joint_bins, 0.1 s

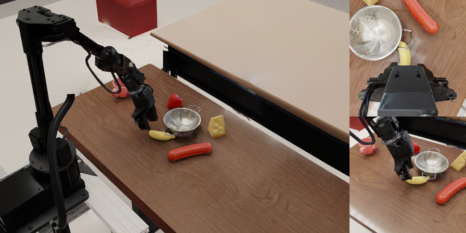R joints 9 6 42 -30 41 96, 261 -12 55, 14 -31 -94, -91 -42 0, 32. Camera -237 -615 699, 55 56 -63, 71 -70 0

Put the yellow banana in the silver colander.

126 134 128 124 123 132 144
